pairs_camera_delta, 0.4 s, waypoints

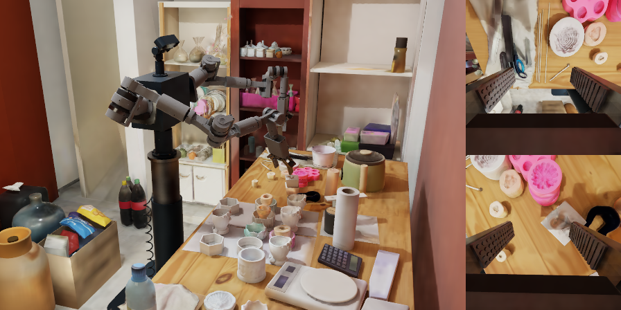R 233 69 1990, 28 74 61, 65 32 -69, 79. L 256 -113 2280, -1 94 35, -34 32 -88, 81. Camera 851, 0 -94 -34

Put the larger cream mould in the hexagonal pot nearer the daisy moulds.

R: position x=-50 y=-33 z=+133 rotation rx=-0.9 ry=-13.7 rz=-8.4 grip=+1 | L: grip=-1
